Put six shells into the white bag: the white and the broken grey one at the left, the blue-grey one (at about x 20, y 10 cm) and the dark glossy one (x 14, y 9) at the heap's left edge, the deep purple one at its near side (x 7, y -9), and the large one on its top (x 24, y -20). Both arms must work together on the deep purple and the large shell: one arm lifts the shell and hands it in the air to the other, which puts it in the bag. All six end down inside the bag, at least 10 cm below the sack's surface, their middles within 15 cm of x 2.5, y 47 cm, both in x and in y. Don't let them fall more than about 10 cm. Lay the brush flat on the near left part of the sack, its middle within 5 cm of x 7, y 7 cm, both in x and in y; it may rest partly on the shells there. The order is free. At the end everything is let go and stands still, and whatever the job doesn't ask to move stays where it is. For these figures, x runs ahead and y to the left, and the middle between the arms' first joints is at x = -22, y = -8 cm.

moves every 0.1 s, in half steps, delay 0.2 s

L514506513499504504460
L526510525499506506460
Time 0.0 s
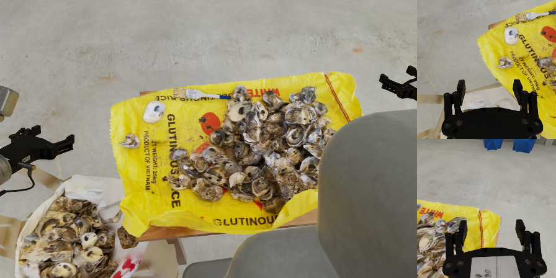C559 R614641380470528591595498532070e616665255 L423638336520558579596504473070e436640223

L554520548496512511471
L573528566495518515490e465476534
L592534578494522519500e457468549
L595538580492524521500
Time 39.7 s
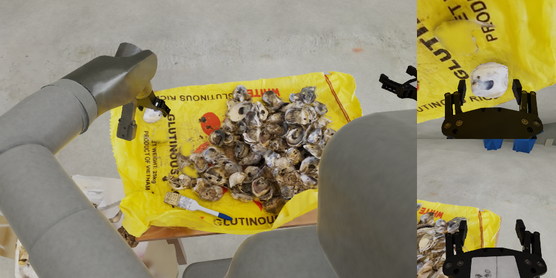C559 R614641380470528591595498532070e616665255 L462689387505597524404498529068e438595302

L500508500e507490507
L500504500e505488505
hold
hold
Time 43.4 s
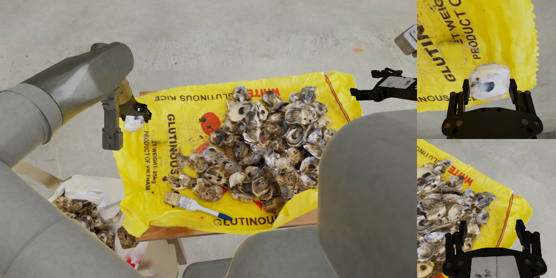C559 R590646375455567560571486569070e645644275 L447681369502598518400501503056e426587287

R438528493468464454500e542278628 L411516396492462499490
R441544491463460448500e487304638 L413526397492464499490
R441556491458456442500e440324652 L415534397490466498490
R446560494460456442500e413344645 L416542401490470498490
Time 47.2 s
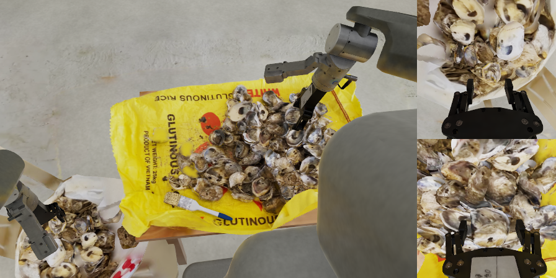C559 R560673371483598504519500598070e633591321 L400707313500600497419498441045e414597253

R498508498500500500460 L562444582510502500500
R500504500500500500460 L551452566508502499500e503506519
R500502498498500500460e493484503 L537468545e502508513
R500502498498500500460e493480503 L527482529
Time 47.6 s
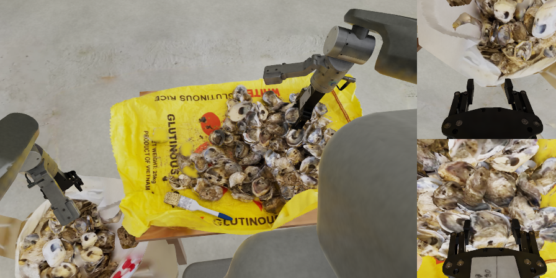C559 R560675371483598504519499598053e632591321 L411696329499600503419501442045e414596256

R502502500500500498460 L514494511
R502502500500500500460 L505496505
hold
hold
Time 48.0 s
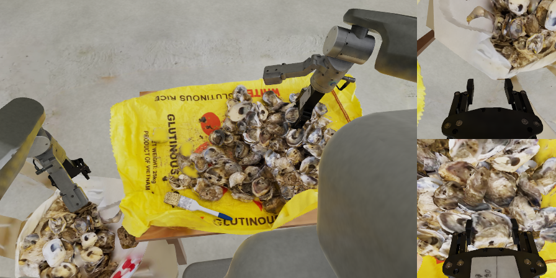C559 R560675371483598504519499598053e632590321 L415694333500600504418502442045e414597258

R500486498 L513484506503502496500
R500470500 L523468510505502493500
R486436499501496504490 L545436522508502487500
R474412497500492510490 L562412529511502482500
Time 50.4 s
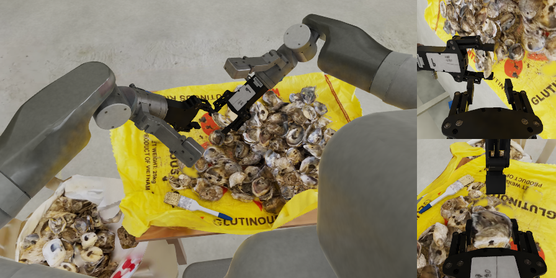C559 R507662358430558459449500586053e607607329 L500651355561571535439571464045e416598266

hold
L513514504
L526528513
L534540516
L534542516
L523532510
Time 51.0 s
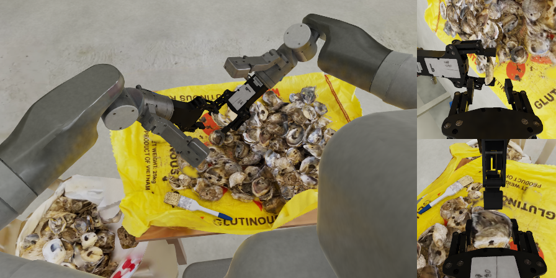C559 R507662358429558459450500586053e607607329 L504655357561570536439571465045e417599269

L511520506
L501508504498498500460
L500504502500498500460
L498504502500498500467
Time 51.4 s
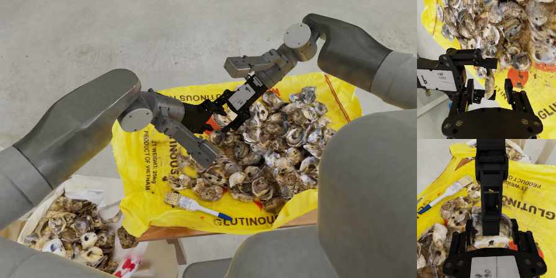C559 R507661358429558459450500586053e607607329 L508659358562570535439571464033e418600273

L500502500500500500484
L500502500500500500484
L500502500500500500484
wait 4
R500500500500500500514
R500500500500500500514
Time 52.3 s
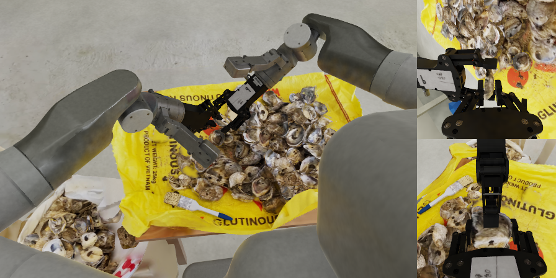C559 R507661358429558459450500586053e607607329 L508659359562570535439571464016e418601273

R500500500500500500512
hold
hold
hold
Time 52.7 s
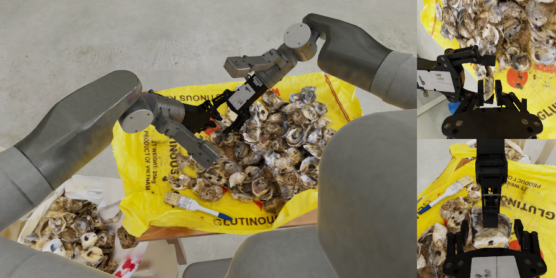C559 R507661358429558459450500586065e607606329 L508660358561571535439571464016e418600273

hold
R515490509 L487486496
R530478516 L474472487
R558476496511498484500 L435476478497498508490
R579480468522496469500 L403486472494498513490
R575496424532490457500 L379506474492496519490
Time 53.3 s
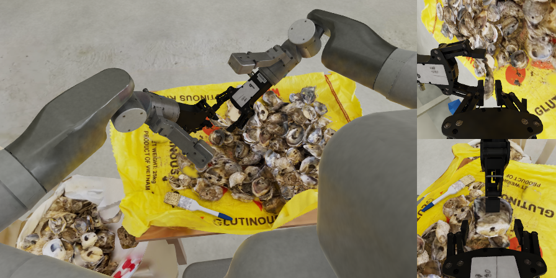C559 R511659359431560459449500586065e610604329 L504657356561571534439570464016e417599270

R567514400536490450500 L368522476490494521490
R561530385536486448500 L366532476490494523490
R562540391536486448500 L364534475490494523490
R552554414528490458500 L367534474488494522490
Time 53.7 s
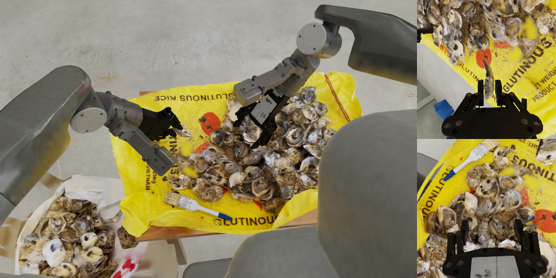C559 R526662342460588475445498583065e622589326 L477660350548582530429557458016e414597258

R542562435520490469500 L365534473487494524490e497506469
R534554459512494480500 L367536474489494525490e498508475
R521538473506496487500 L369538472488494522490
R510520490503500494500 L374548465486494522490
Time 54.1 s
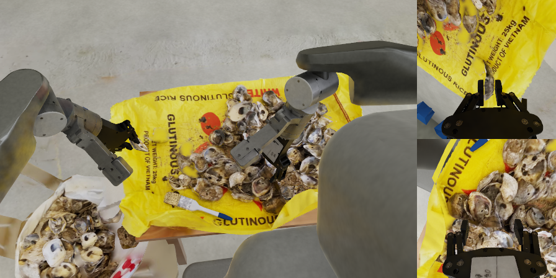C559 R535672328483598488440499580065e621583325 L450667345533591524422541452016e414597252

R503510494 L379556464488494522490
R502504498 L393574452486496520490
L404588446485496518490
L423602441483496515490
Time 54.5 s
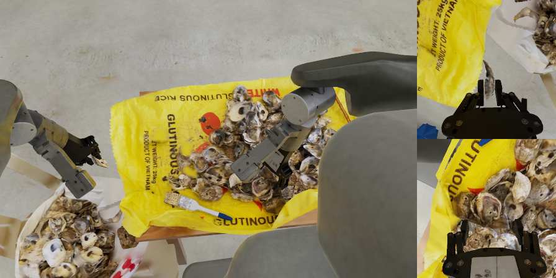C559 R536675327486598490439499580065e620584326 L426678338517597517418524447016e414597250

L438610440483496513490
L450618438483496513490
L455620437483496513490
L467612447486498510490
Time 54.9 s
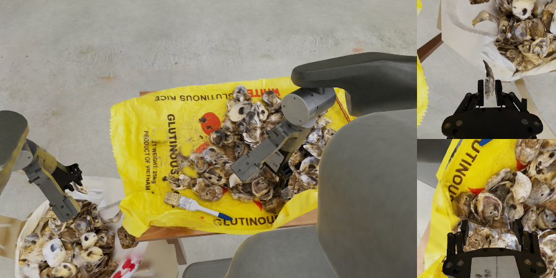C559 R536675327486598490440499580065e620584326 L412699327506600508418509444016e414600252

L475602457489500506490e508544524
L487590473491500503490e510548522
L495584483
L499564492
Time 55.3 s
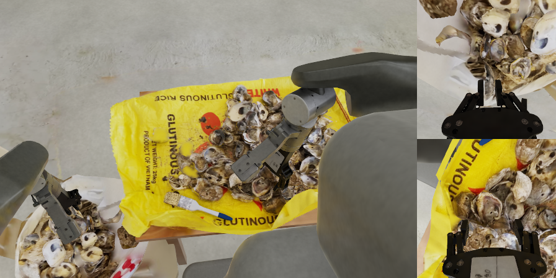C559 R536675327486598490440499580065e620584326 L406719319500600500418500443016e415606256

L499546494
L501524496500498502526
L501508496500500502526
L501500496498500500522
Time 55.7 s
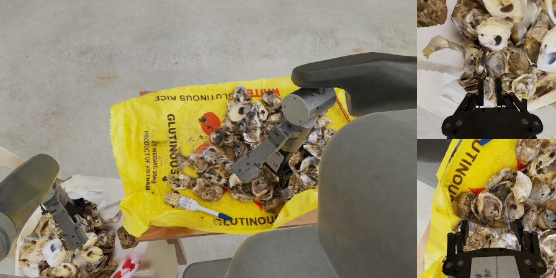C559 R536675327486598490440499580065e620584326 L406729319500600500418500442018e417612260

L499500496498500500506
hold
hold
hold
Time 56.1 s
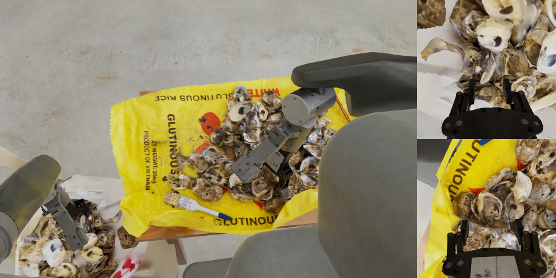C559 R536675327486598490440499580065e620584326 L406729318500600499418500442040e416612259

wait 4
R496512497 L502482500
R493524495 L502464500
R491538492 L503424509
R491544492 L505394517504500501500
R493540493 L518384544508500499500
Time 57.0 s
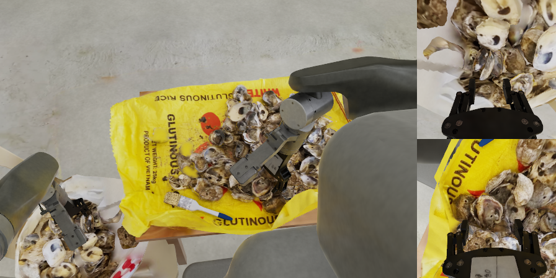C559 R535679326485598490440499580065e619586327 L406722317500600497418499442040e416609257

R495532495 L532388559508502499500
R496524497 L539408564508502499500
R496518497 L534424561508502499500
R496512499 L525450543506500501500
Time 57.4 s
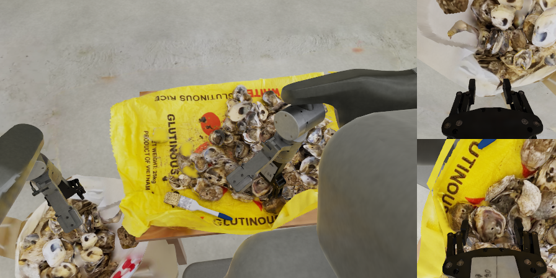C559 R534686325486598490440499580065e617590328 L411701327500600501419501442040e414603254

R498508500 L520464534
R498504500500498500460 L511484516
R498502500500498500460 L506492509
R498500502500500500460
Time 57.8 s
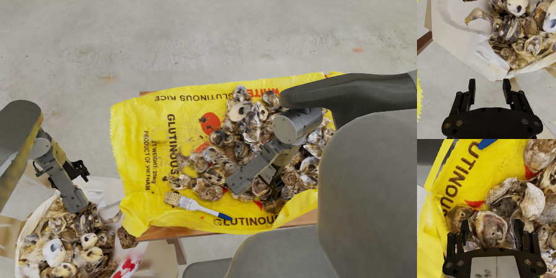C559 R534688325486598490439499580054e616591328 L415694333499600504419502442040e414603256

R500500502500500500460
R500500500500500500460
R500500500500500500460
hold
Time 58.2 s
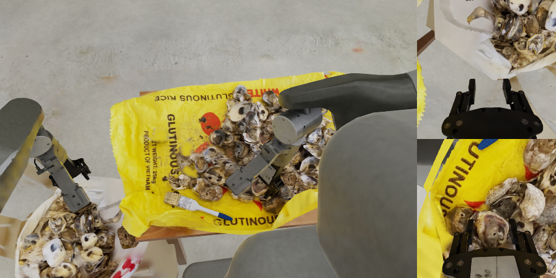C559 R534688325486598490439499579049e616591328 L415694333500600504419502442040e414602256

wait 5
R500488500 L509484506503502496500
R500476500 L520468512505502493500
R495448503 L540436524508502487500
R493428507497500504490 L559414531511504482500
R474420532491502517490 L578404539516504479500
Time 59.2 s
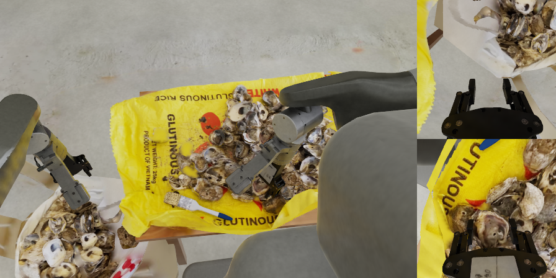C559 R534684325486598489439501579049e617589327 L420687335505600506419508443040e414601255

R460424552485506528490 L591408537514504476500
R450444574479510535490 L608424534514504476500
R443464579474510540490e510554502 L618438534516504477500
R443478581472512540490e495568505 L629454529517506475500
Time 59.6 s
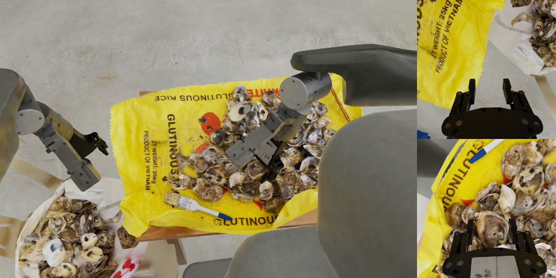C559 R527669333470593479440499580049e620589326 L438669342522596516421527446040e414599254

R441480577472512542490 L633460528517506473500
R442480571475508538490 L636466523515506472500
R449484566476508534490 L635468520513506474500
R458486553481508529490 L635468520513506474500
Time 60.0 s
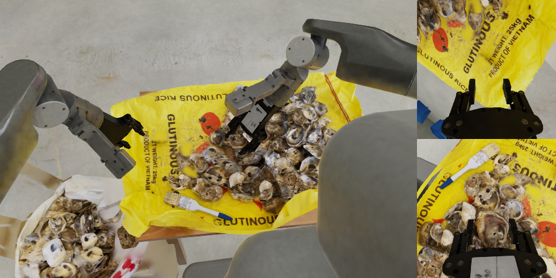C559 R515664348444575465446498584049e617599327 L465660348540588527427548452040e414600256

R465492545484506523490 L632468522515506474500
R474492532489504516490 L615474517512506478500e509534530
R480494523492504511490 L597480514509506481500e511538530
R490494510495502507490 L570486509506504487500
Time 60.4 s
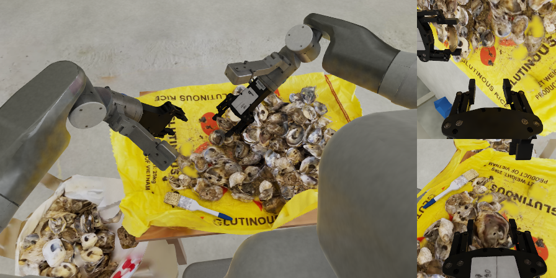C559 R508662357431560460449499586049e610606329 L490654353555576533435565460040e415603261

R495498503 L550492505506504491500
Re495484503 L526496505503502494500
R498496500e497484504 L510500500
R503498505
